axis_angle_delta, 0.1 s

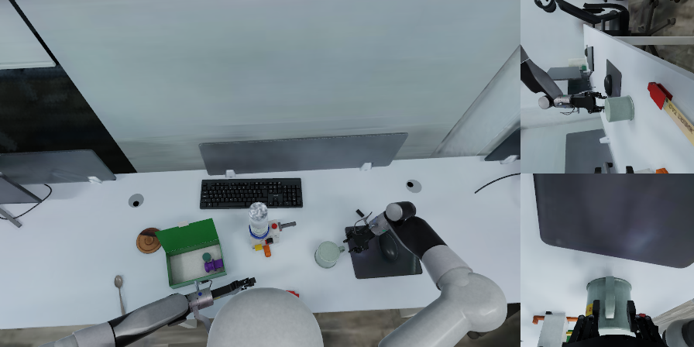R 400 -333 76, -16 48 -87, -95 -30 1, 33. L 269 44 142, 30 -93 -20, -5 19 -98, 30. Camera 55 -5 1252, 50 0 -87, -4 -100 -2

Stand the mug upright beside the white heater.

right position: -0.1 0.6 -1.6; gripper: 3.4
left position: 0.0 0.0 0.0; rotation: 0.02 0.98 0.21 0.1; gripper: 3.0
